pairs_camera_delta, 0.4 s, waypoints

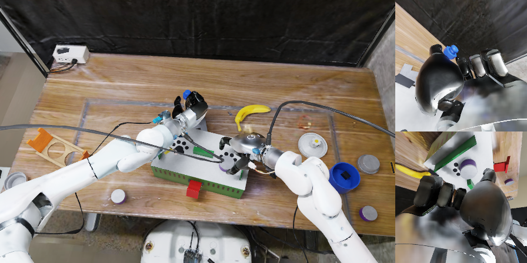R 96 92 914, -33 49 81, 20 87 -44, 72, tips -36 -121 242, -34 -206 242, -7 -144 142, 13 -146 137, 32 -150 128. L -35 -124 1004, -22 -76 62, 98 -20 10, 51, tips -38 138 234, -38 201 235, -12 153 144, 5 159 133, 24 162 123. Camera 1038, 0 -46 -89

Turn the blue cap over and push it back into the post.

R: position x=+1 y=+0 z=+0 rotation rx=+0.3 ry=+0.2 rz=+0.0 grip=+2 thumb thumb_x=+0 thumb_y=-1 thumb_z=+0 index index_x=+0 index_y=+1 index_z=+0 | L: position x=+0 y=+0 z=+0 rotation rx=+0.1 ry=-0.1 rz=+0.0 grip=-38 thumb thumb_x=+4 thumb_y=+10 thumb_z=-2 index index_x=+3 index_y=-10 index_z=-2
